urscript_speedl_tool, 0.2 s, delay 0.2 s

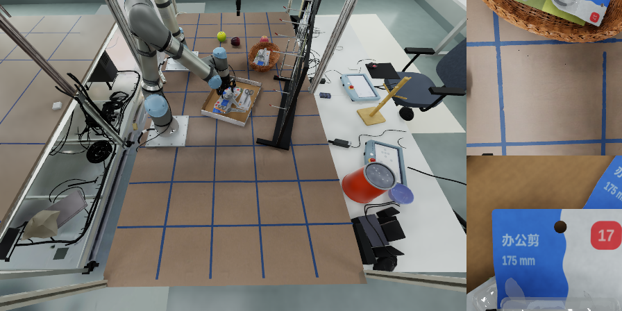R -52 958 1031, 12 99 -2, 84 -9 54, 82. L 26 643 1484, 0 100 0, 1 0 -100, 87. Camera 997, -1 87 48, 100 1 0

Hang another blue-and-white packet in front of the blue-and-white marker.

speedl(in_tool([-0.006, 0.005, -0.078, 0.00, 0.00, 0.00]), a=5) # right
rq_move(134) # right
speedl(in_tool([0.000, 0.000, 0.000, 0.00, 0.00, 0.00]), a=5) # left
rq_move(1) # left
